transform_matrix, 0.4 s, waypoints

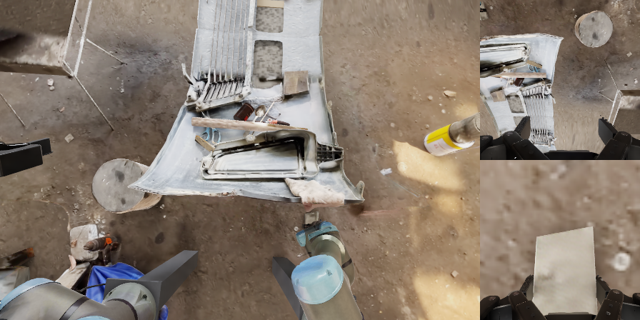R 244 -473 29, 0 0 -100, 1 100 0, 78. L 373 333 1332, 47 -2 -88, 2 100 -1, 88. Camera 286 -15 1715, 21 1 -98, 7 -100 0
right matrix: -1.000 0.007 -0.005 0.244 0.007 1.000 -0.003 -0.473 0.005 -0.003 -1.000 0.029; gripper: 0.078
left matrix: -0.884 0.022 0.467 0.373 0.016 1.000 -0.017 0.333 -0.467 -0.008 -0.884 1.332; gripper: 0.088

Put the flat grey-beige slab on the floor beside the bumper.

right matrix: -1.000 0.008 -0.006 0.243 0.008 1.000 -0.002 -0.471 0.006 -0.002 -1.000 0.023; gripper: 0.043
